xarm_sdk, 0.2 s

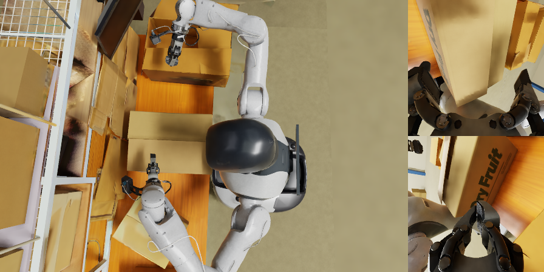R 373 -422 374, 26 80 -54, 35 -60 -72, 0. L 410 57 402, 21 -57 -80, -1 -82 58, 120. Camera 192 98 1485, 1 -17 -99, -100 -5 0
right.set_servo_cartesian([373.2, -422.2, 373.5, -126.9, -25.7, 0.0])
right.set_gripper_position(0)
left.set_servo_cartesian([409.6, 57.4, 402.2, 144.0, -10.2, 6.8])
left.set_gripper_position(844)

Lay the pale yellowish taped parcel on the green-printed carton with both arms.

right.set_servo_cartesian([378.6, -411.2, 373.6, -128.1, -26.5, 0.4])
left.set_servo_cartesian([412.5, 69.5, 398.8, 143.5, -10.6, 7.7])
left.set_gripper_position(850)
